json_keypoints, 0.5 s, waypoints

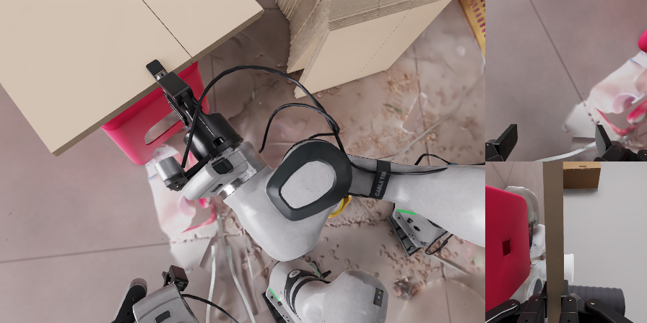R 597 370 482, 98 19 -11, 10 4 99, 16. L 241 568 299, 16 21 -96, 64 -77 -6, 89. Camera 403 399 921, 1 -19 -98, -45 -88 17
{"right": {"points": [479.7, 347.1, 495.3, 595.0, 369.0, 464.4, 598.7, 370.4, 500.4]}, "left": {"points": [221.2, 542.5, 415.0, 275.8, 526.4, 296.2, 206.2, 609.6, 302.6]}}

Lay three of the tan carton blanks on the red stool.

{"right": {"points": [473.1, 356.5, 514.4, 588.4, 384.5, 493.8, 590.1, 384.9, 513.8]}, "left": {"points": [219.9, 542.0, 415.8, 274.3, 525.8, 296.9, 204.3, 608.7, 303.3]}}
